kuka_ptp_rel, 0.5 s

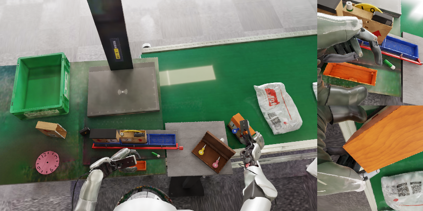R joints -43 -38 60 -35 -32 -32 12, 482 -551 13, 43 25 -87, 50 -87 0, 39, tips 23 109 120, 23 157 123, 2 108 56, -15 114 66, -36 110 60. L joints -9 3 -15 -101 -21 -46 12, 315 77 147, -32 -73 -60, -93 35 7, 36, tips 21 -111 124, 23 -157 127, 2 -109 60, -15 -115 69, -37 -114 64. Camera 73 -34 1300, 43 -1 -90, -3 -100 -1

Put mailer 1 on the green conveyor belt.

R: PTP_REL {A1 0.75, A2 3.69, A3 -7.54, A4 6.42, A5 5.98, A6 3.12, A7 -3.42}
R: GRIP(0.0)
L: GRIP(37.1)
